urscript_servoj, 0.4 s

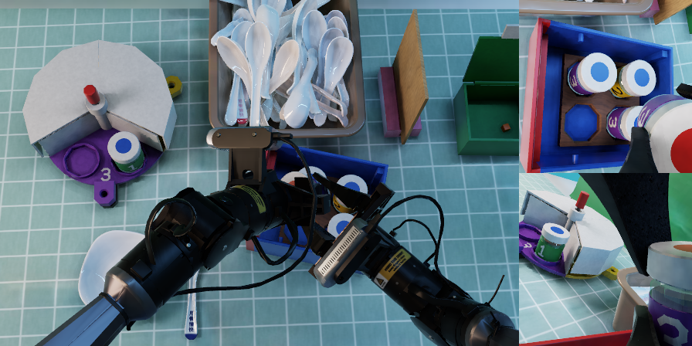R joints 35 94 -29 -11 -55 -21, 321 -27 179, 71 69 -12, 67 -61 43, 44. L joints -43 91 -75 -6 38 -34, 318 -6 212, 41 -47 -78, -18 -88 44, 46. Camera 53 40 1034, 33 0 -94, -1 -100 0
servoj([0.6142, 1.6384, -0.5066, -0.1920, -0.9554, -0.3632]) # right
rq_move(142) # right
servoj([-0.7456, 1.5832, -1.3086, -0.1093, 0.6717, -0.5916]) # left
rq_move(137) # left

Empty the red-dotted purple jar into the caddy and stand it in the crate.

servoj([0.6136, 1.6384, -0.5065, -0.1882, -0.9554, -0.3632]) # right
rq_move(255) # right
servoj([-0.7198, 1.5719, -1.2685, -0.2098, 0.6226, -0.3870]) # left
rq_move(253) # left
